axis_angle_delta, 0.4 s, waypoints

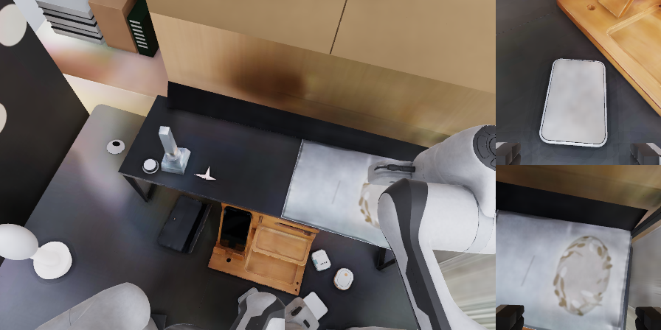R 330 -313 433, 23 -1 -97, -2 -100 0, 78. L 63 -60 46, 31 29 -90, 69 -72 0, 76. Camera 8 6 1133, 43 2 -90, 8 -100 1

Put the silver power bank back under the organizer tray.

right gripper: 7.8
left position: 0.5 1.1 -2.6; rotation: -0.08 0.28 -0.96 3.9; gripper: 7.6
